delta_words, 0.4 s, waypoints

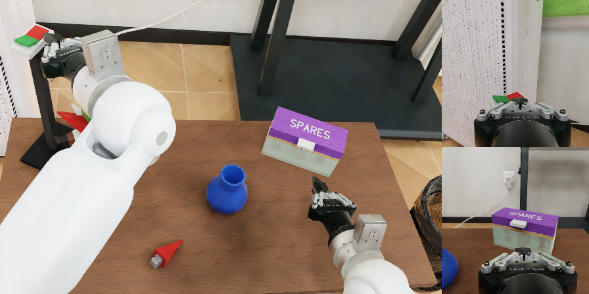R 324 776 538, -10 34 93, 99 -1 11, 0. L -201 545 613, -57 27 78, 81 -1 59, 0. Camera 1130, 13 79 60, 99 -16 0

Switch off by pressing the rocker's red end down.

R right 0 L right 1 up 1 tipaway 0
